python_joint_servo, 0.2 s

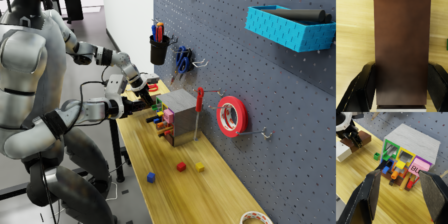R joints 6 -16 25 -39 -11 29 18, 234 -18 184, 73 60 -33, 68 -70 22, 45. L joints -33 41 -21 26 -73 46 28, 307 223 40, 41 6 -91, 24 -97 5, 51. Camera 162 -711 605, 20 81 -55, 97 -24 0
right.servo_j([0.105, -0.283, 0.437, -0.684, -0.196, 0.503, 0.320])
right.gripper.move(0.045)
left.servo_j([-0.580, 0.716, -0.367, 0.454, -1.272, 0.809, 0.496])
left.gripper.move(0.051)

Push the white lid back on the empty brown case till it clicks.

right.gripper.move(0.044)
left.servo_j([-0.623, 0.697, -0.401, 0.575, -1.213, 0.778, 0.451])
left.gripper.move(0.039)
